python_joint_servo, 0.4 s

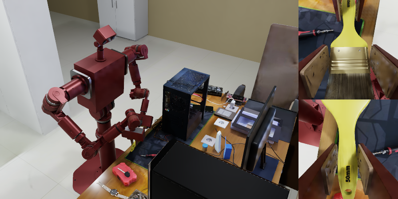R joints 148 -93 -126 -85 44 121 -52, 341 -87 85, -5 17 -98, 96 27 0, 21. L joints 65 96 -33 -106 -22 77 9, 320 -15 88, 20 -68 -71, -96 -28 0, 45. Base. Camera 1116 -1092 1292, -45 69 -56, 84 55 0
right.servo_j([2.590, -1.621, -2.204, -1.479, 0.767, 2.118, -0.908])
right.gripper.move(0.021)
left.servo_j([1.130, 1.678, -0.585, -1.856, -0.391, 1.343, 0.155])
left.gripper.move(0.045)
base.move(0.000, 0.000, 0.000)

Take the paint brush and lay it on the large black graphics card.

right.servo_j([2.590, -1.621, -2.203, -1.480, 0.767, 2.119, -0.909])
right.gripper.move(0.040)
left.gripper.move(0.000)
